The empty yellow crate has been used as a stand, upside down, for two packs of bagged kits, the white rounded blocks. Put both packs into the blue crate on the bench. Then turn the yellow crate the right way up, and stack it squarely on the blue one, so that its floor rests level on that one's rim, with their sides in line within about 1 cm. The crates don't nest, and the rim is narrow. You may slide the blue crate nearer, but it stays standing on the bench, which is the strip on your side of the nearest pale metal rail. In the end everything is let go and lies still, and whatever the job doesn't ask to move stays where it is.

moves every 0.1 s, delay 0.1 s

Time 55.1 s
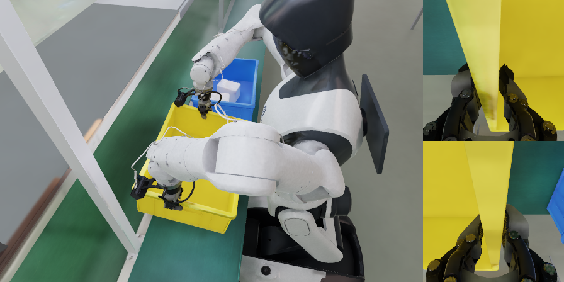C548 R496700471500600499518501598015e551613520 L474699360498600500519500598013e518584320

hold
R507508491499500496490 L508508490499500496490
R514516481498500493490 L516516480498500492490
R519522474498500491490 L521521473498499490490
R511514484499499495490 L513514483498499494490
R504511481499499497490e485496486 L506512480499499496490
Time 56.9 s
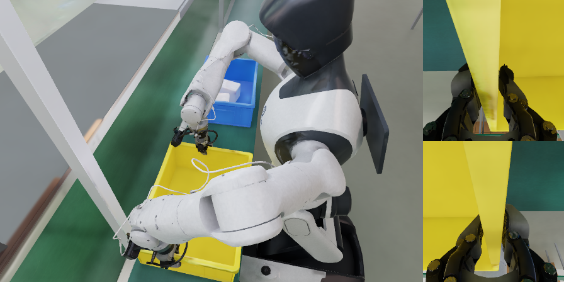C548 R497717432513599497519501598015e526617491 L475716321512599498519500598013e517596305

R496512470e488502467 L496512469
R497508478 L498509477499499498490
R497510485 L498511484
R499513490 L500513488
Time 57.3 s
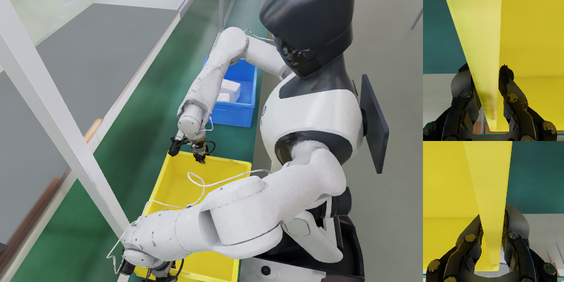C548 R495721423513599497519501598015e522618482 L473720311513599498519500598013e517600303

R500513492e496498481 L501514491
R500511493e498492479 L501511492
R498507496501499499490 L500509494
R498507496 L499507495
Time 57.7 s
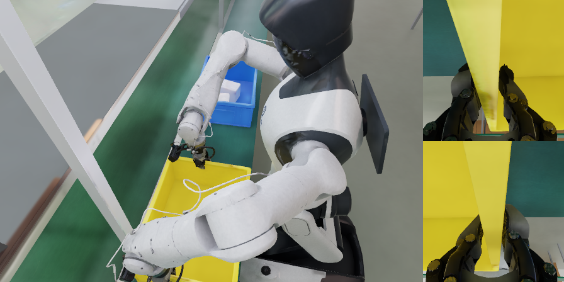C548 R495725420514599496519501598015e521618476 L473724308514599497518500598013e515603303

R500505497 L499505496
R502506499e501492488 L500506498
R502508499e501489485 L500507499
R501507501 L500507500
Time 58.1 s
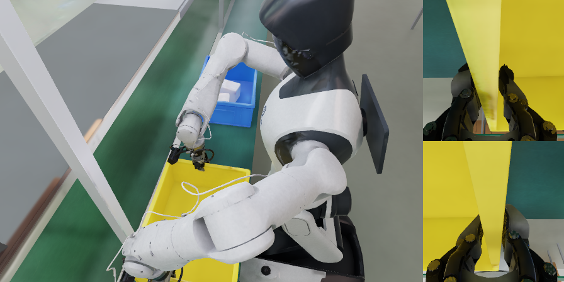C548 R494728419515599496518501598015e520617472 L473727307514599497518500598013e514604303

R500504501500500500540 L499504500e500505497
R501502500499500500540 Le501504497
R502501499499500500533e501497497
R503502499499500499513e501497496
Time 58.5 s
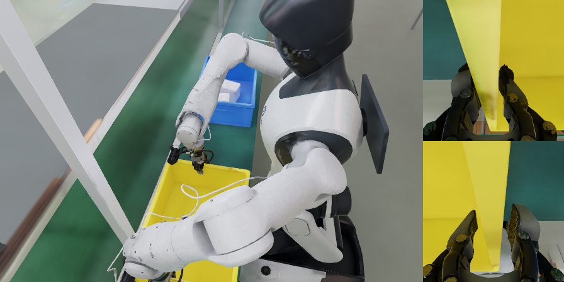C548 R493728419514599496519501598047e521616470 L473728307514599497518500598013e514606302

R503502500
R503502500
R502502500
R502502500
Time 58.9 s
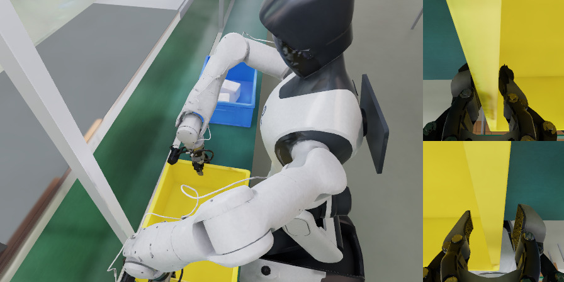C548 R494729419514599496519501598054e521615469 L473728307514599497518500598013e514606302

R502501500
hold
hold
hold
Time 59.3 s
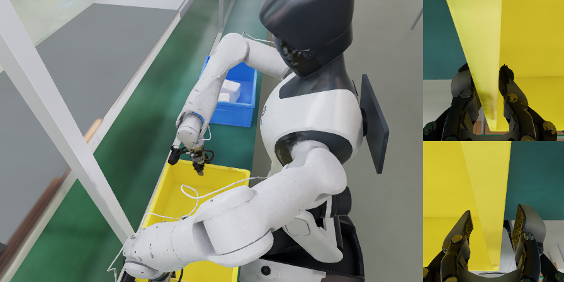C548 R494729419515599496519501598054e521614469 L473728307514599497518500598013e514606302

hold
R499478500
R497455500
R496448512
R499454525
R503474535e519469517
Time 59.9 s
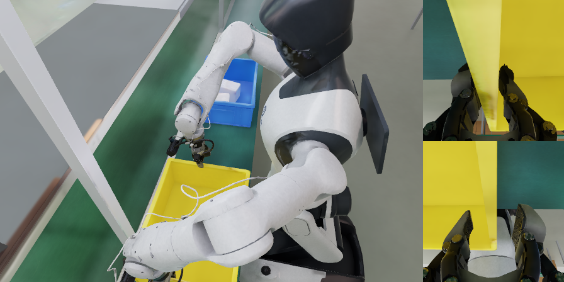C548 R495714422516599496519501598054e525605472 L473728307514599497518500598013e514606302

R504491537e516478515
R508499540
R507499539
R507499537
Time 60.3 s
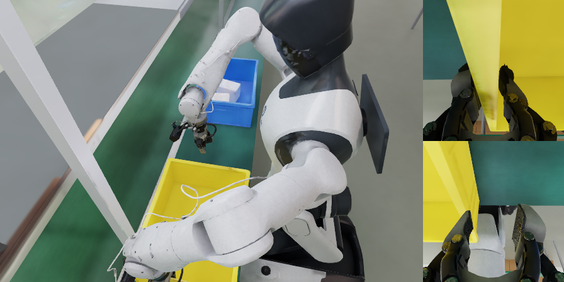C548 R497710436515599496518501598054e531597480 L473728307514599497518500598013e514606302

R507500537
R508500537
R508500538
R508499537
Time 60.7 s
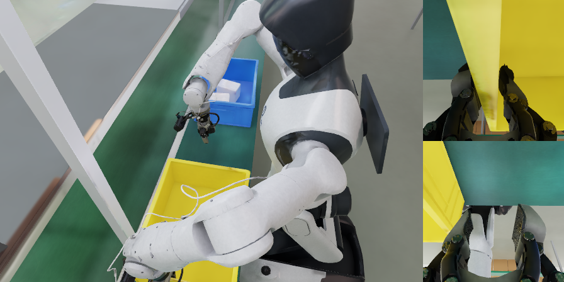C548 R500710451515599496518501598054e536595489 L473728307514599497518500598013e514606302

R508499537
R507500537e516502528
R507500537e517504529
R508500536
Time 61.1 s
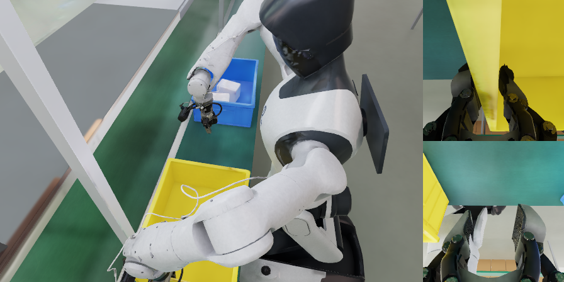C548 R503710466515599496518501598054e542594497 L473728307514599497518500598013e514606302

R508500536
R508500537
R508500537
R507500537
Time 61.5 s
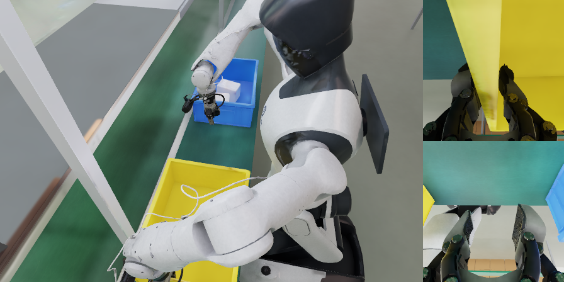C548 R506710480515599496518501598054e549594505 L473728307514599497518500598013e514606302

R507500537e519506521
R506500538e520507522
R506500537
R506499537
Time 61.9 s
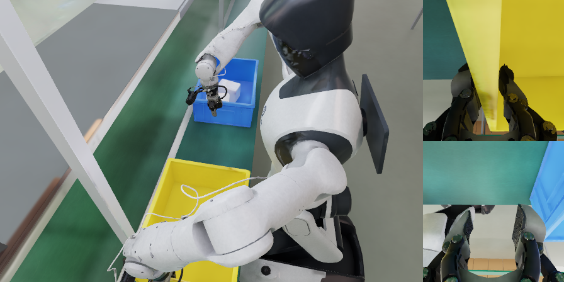C548 R509711495515599496518501598054e555596512 L473728307514599497518500598013e514606302

R506500538
R505501538501500500500
R505502535
R503501523e511507511
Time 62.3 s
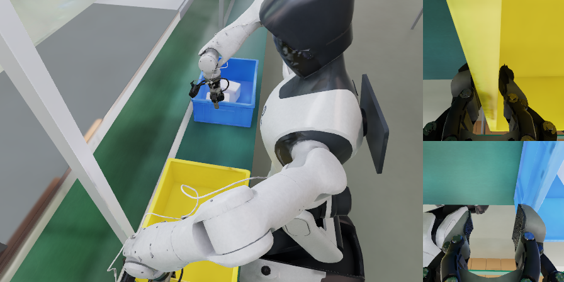C548 R512711509516599496517501599054e560597516 L473728307514599497518500598013e514606302

R503501520e510508511
R502501518499500500500
R502501518
R501501515
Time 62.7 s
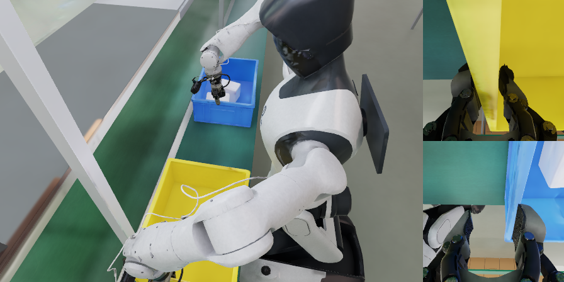C548 R514712516516599496517501599054e563599519 L473728307514599497518500598013e514606302

R501501513
R501501511500500500500
R501501509
R501501509501500500500
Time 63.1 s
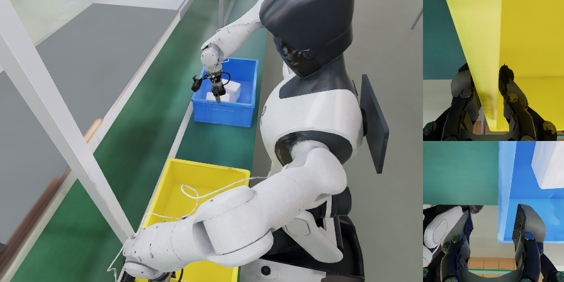C548 R514712521516599496516501599054e564600520 L473728307514599497518500598013e514606302

R502502509
R502501509500499499500
R500501506
R499501503
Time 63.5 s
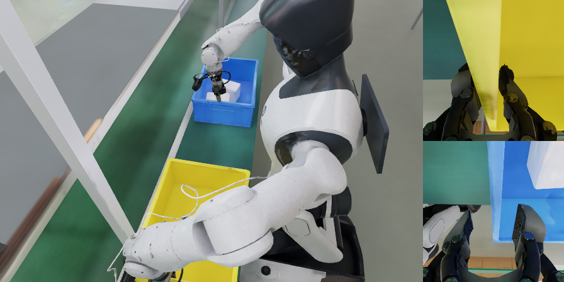C548 R515713523517598496515501599054e564600521 L473728307514599497518500598013e514606302

hold
hold
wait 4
R503514500
R506529500
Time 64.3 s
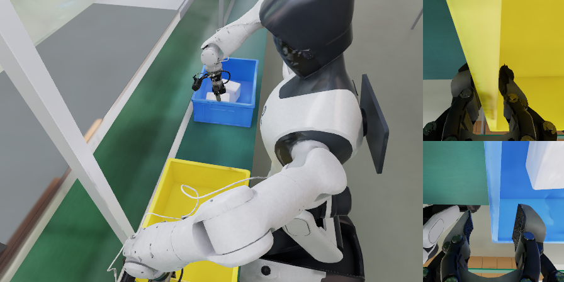C548 R514714524517599497515501599054e563601521 L473728307514599497518500598013e514606302

R507527499
R507528498
R505532499
R507527499e497517507
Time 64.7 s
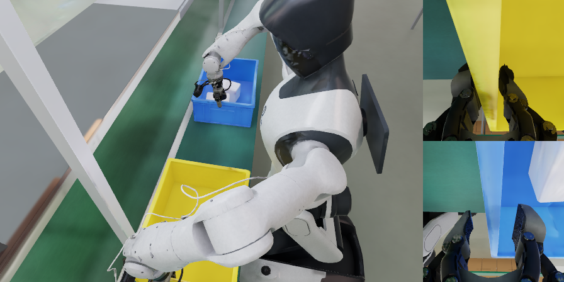C548 R516725524517599497515501599054e561606522 L473728307514599497518500598013e514606302

R504512499500501500460e501510505
R500502499500501500460
R500500499500500500460
R500500499500500500477
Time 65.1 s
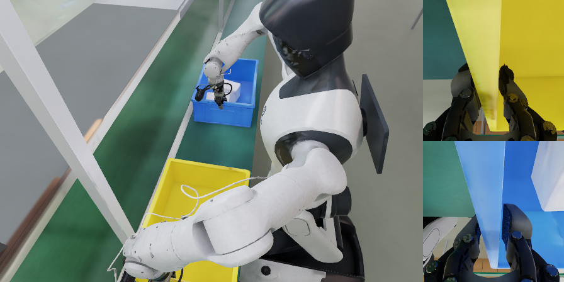C548 R518729524517598497516500599018e560609524 L473728307514599497518500598013e514606302

R500500499499500500487
R500500499499500500487
R500500499499500500487
R500491496
R499481493
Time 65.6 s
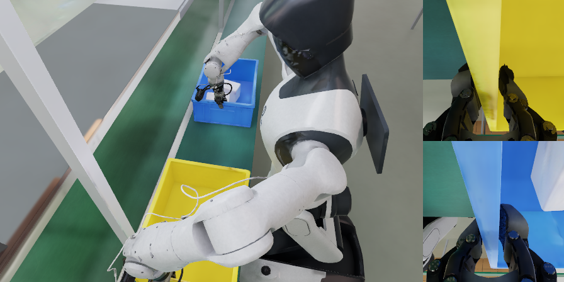C548 R518729524517598497516500599014e560609523 L473728307514599497518500598013e514606302

R496484483
R494492475
R494497470
R494498470
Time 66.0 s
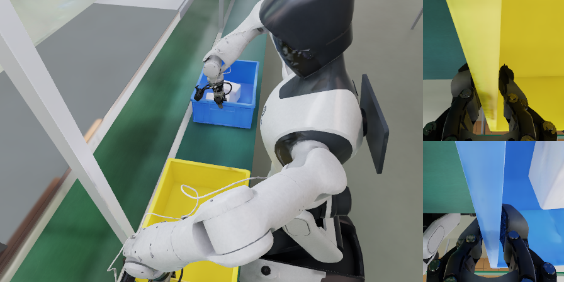C548 R517725518517598497517500599014e560607522 L473728307514599497518500598013e514606302

R493498470e495502499
R493498469e495503499
R494499468
R494499468
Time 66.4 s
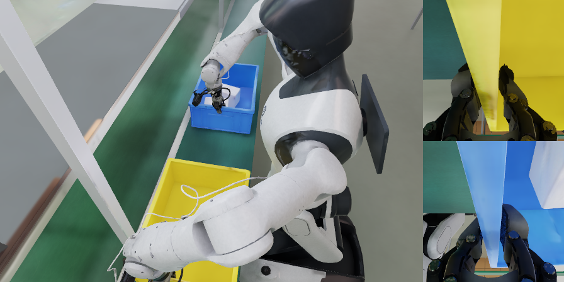C548 R515725507517598497517500599014e558607521 L473728307514599497518500598013e514606302

R494498469499500500490
R494498469
R494498469
R494498470
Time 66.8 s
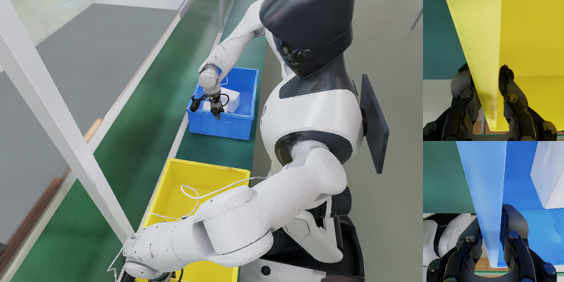C548 R513725496517598497518500598014e553608519 L473728307514599497518500598013e514606302

R494498469e491506496
R494498469e491507497
R495498468
R495498469
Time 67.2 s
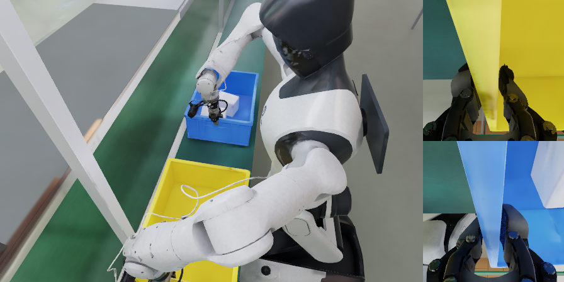C548 R510725486517598497518500598014e549609517 L473728307514599497518500598013e514606302

R495498469499500500490
R494498469
R495498468
R494498469
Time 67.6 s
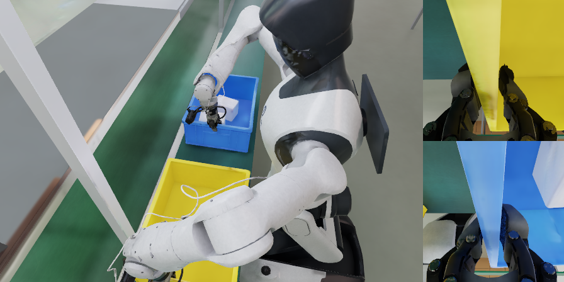C548 R509725475517598497518500598014e544611513 L473728307514599497518500598013e514606302

R494498470
R493498470
R493498470
R493498469
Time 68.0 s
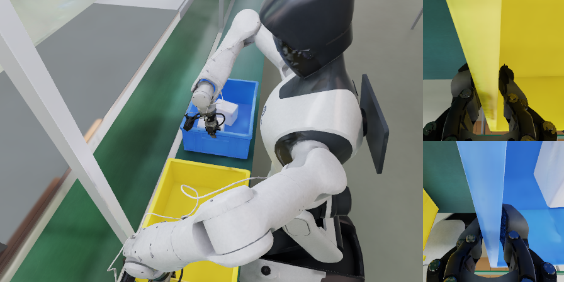C548 R507725464518598497518500598014e538612508 L473728307514599497518500598013e514606302

R493498469
R493497469499500501490e486497478
R493497469e486494476
R493497471
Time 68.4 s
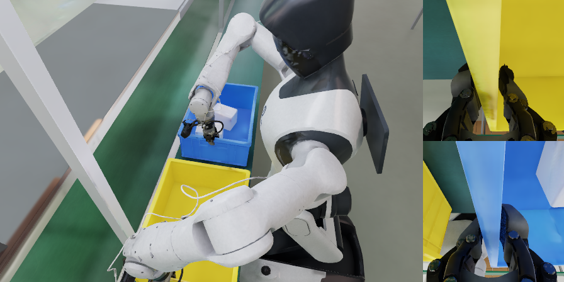C548 R505725453517598496519500598014e533613502 L473728307514599497518500598013e514606302

R492497471
R492497469
R493501472e489497474
R494505476e489495473
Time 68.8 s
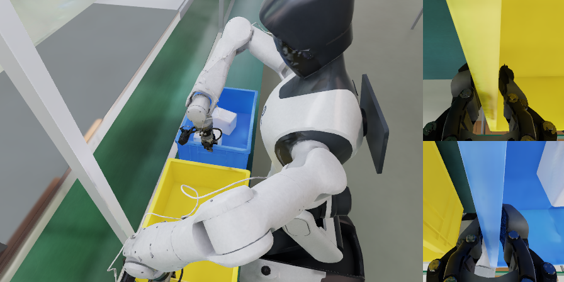C548 R503725443517598497519500598014e528614494 L473728307514599497518500598013e514606302

R496509487
R496512494
R497508497500501501528
R498502499500501500528e499498494
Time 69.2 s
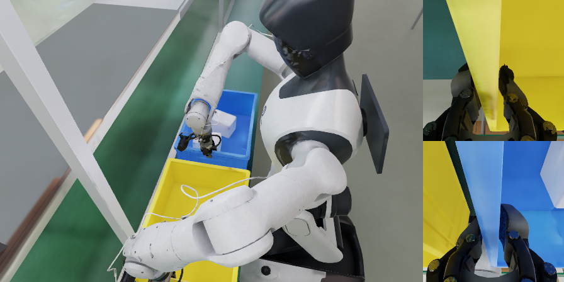C548 R502729438517598496518501598016e525614488 L473728307514599497518500598013e514606302

R500500500500500500523
R500500500500500500505
hold
hold
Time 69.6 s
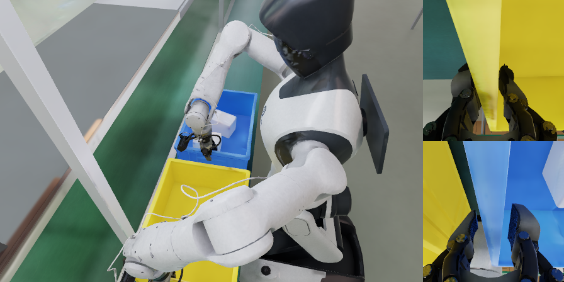C548 R502729437518598495519502598041e526612487 L473728307514599497518500598013e514606302

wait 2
R499485501
R498470501
R496461500
R497476501
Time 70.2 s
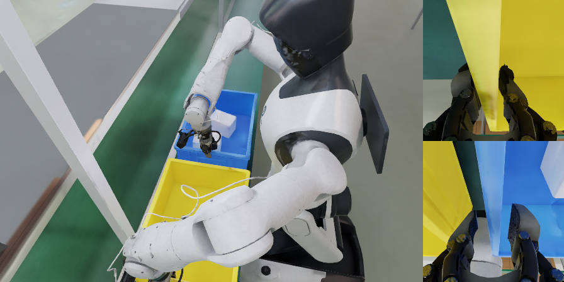C548 R502721437518598495519502598041e527609487 L473728307514599497518500598013e514606302

R493482490e503481482
R491481480501500501500e501481472
R486480481502499503500
R486491478
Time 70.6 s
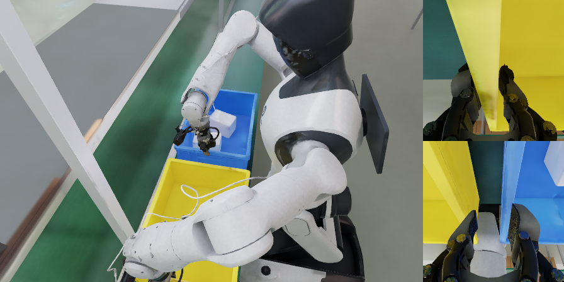C548 R500713432517598495519502598041e528602481 L473728307514599497518500598013e514606302

R485500471501500502500
R486504466e491505463
R492518477e491509469
R495531490
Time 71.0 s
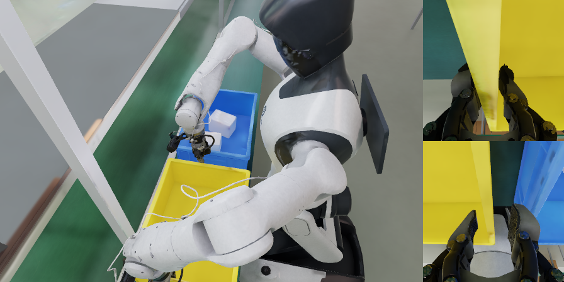C548 R494713421515599495519502598041e526603471 L473728307514599497518500598013e514606302

R500526498
R502527499
R501531500
R503527501
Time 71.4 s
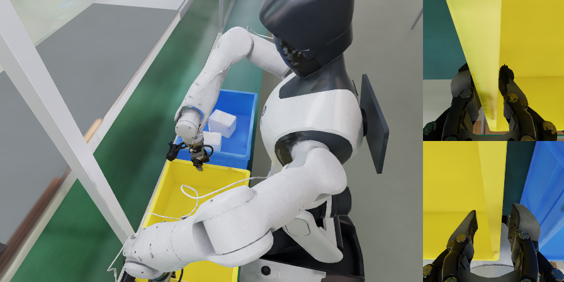C548 R493724419514599496519502598041e523609467 L473728307514599497518500598013e514606302

R502512500501500500460
R500503501501500501460e500499495
R500500501501500500471
R500500501501500500485
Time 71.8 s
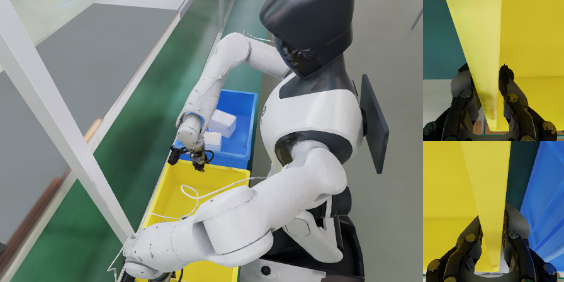C548 R494729419514599496519501598015e521613466 L473728307514599497518500598013e514606302

R501500501500500500485
R501500501500500500485
R501488501 L500488500
R501475501 L500475500
